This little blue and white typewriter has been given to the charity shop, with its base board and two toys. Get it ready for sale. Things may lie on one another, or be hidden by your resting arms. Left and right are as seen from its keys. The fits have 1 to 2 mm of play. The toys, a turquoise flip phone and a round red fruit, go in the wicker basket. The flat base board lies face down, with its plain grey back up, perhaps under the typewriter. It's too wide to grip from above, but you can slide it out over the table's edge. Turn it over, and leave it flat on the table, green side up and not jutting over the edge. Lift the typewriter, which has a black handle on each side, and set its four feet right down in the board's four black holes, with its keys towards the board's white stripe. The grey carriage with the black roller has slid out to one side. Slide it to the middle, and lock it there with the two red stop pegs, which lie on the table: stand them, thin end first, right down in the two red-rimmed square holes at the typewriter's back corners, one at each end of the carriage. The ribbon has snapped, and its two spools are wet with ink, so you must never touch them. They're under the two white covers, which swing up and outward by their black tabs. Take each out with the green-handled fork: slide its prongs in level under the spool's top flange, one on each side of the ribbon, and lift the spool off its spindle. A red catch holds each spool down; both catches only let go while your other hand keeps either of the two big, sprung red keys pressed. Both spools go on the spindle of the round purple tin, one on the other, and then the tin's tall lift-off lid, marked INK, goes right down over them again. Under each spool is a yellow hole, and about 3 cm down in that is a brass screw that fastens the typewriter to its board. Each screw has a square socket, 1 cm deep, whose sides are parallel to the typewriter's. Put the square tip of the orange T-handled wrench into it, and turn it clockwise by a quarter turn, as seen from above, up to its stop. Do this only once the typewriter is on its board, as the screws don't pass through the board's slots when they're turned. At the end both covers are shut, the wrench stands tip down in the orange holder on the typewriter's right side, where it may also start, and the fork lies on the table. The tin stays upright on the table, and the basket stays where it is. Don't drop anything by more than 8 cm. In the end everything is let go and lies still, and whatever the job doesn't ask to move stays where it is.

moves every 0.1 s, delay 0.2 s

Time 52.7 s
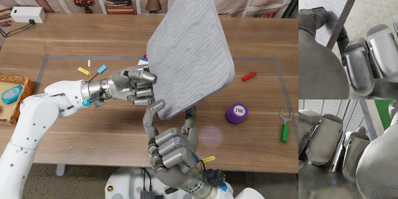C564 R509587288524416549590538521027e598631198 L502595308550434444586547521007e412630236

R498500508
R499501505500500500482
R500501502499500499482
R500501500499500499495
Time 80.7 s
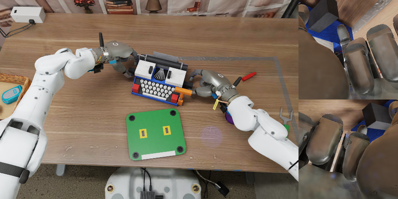C564 R537687354453587515470500405041e604620233 L478685373518598496529498596043e432604273

R492500504500500500493 L508504497500500500494
R495500503 L508500499
R497501501500499500480 L504500500500500499480e503497502
R499501500499499500480 L502501500500500500480e503496503
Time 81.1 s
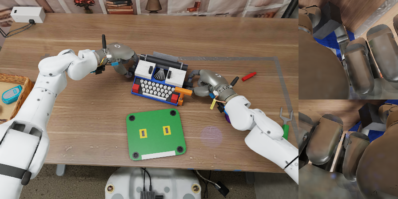C564 R535687356453587515470501405019e603621233 L479687373516599496530499596019e432605272

R500501500499500500489 L501501500499500500489
R499501500500500500489 L501501500499500500489
R499502499500500500489 L501501499500500500489e500501499
R500501499 Le498504498
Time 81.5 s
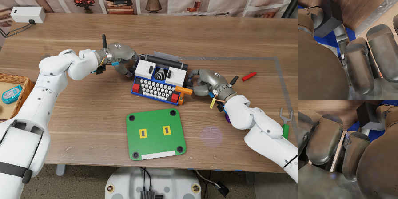C564 R535687356453587515470500405014e602621234 L480687373516599496530499596014e433605273

R499501499
hold
hold
hold
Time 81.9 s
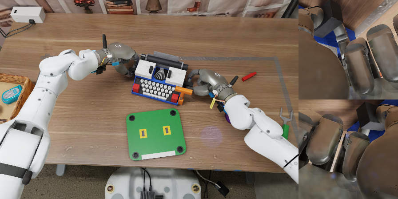C564 R535687356453587515470501405014e602621234 L480687373516599496529499596014e432606272

hold
R500493498 L500492498
R500484497 L500484497
R499479493 L500480492
R500476491502499500490 L500476489502498499490
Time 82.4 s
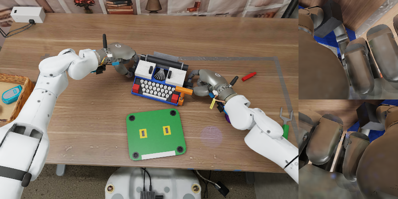C564 R535686354453587513470499405014e604620233 L479686371515599494530501595014e430610268

R499480485502496500490 L498482478502496499490
R498485481501494500490 L496487470502494498490
R497490486501495501490 L496492476501495498490
R496492488501494501490 L495493476501494499490
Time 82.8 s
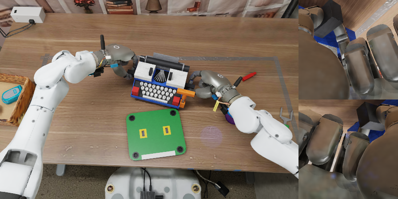C564 R535680348453587512474499403014e608617230 L479680362516599495525501597014e424622255

R495492487501492501490 L494493472502492499490
R495493486501491500490 L494494469502491499490
R494494486501491500490 L493496467501491499490
R494494486502490501490 L493495466501491499490e492514454
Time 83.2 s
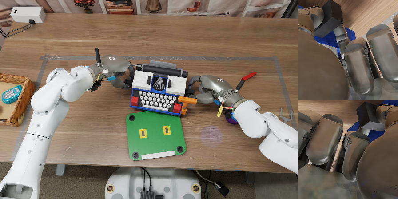C564 R534680342452587507484499401014e611614227 L476680351516599497515500599013e420632238

R494495486501490501490 L493496466501491499490e492511455
R494496485501491500490 L494497465501491500490
R493496485501491500490 L495496465501491500490
R493496486501491501490 L496496467501491499490
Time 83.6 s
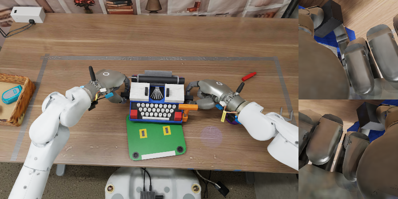C564 R532679335451587501497499400014e613611227 L474679337516599500503500600013e419638220

R495496486501492501490 L497497469501492499490
R496496487501494500490 L499497473501494499490
R497496489501495500490 L499497478501496499490
R497496492501496500490 L500497484501497499490
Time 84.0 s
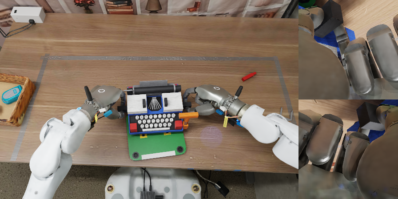C564 R530680329451587495507499400014e615610226 L472680324516599501492500600013e419640205

R498496493 L501497487
R499497493 L501497490
R500497494 L502497492501499499490
R500496496502499501490 L502496494
